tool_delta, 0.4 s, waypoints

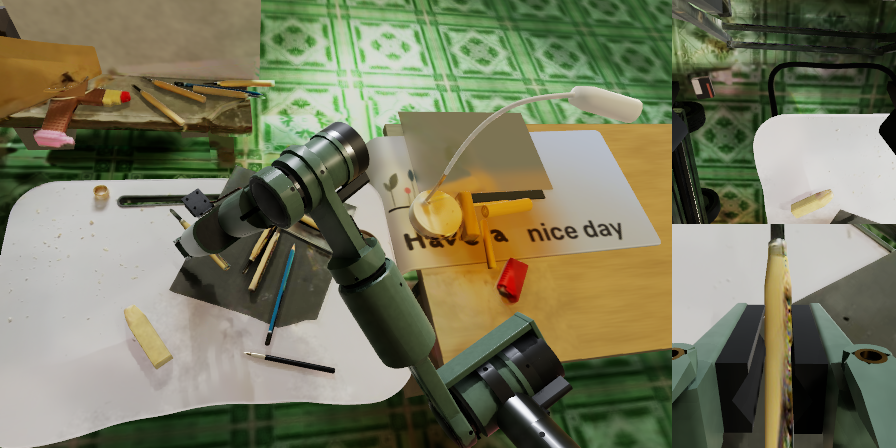R -106 638 330, -33 89 33, 70 0 71, 11. L -530 376 71, 1 100 1, -15 -1 99, 75. Camera 703, 14 86 50, 99 -16 0

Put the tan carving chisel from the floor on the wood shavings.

R550393532517500469489
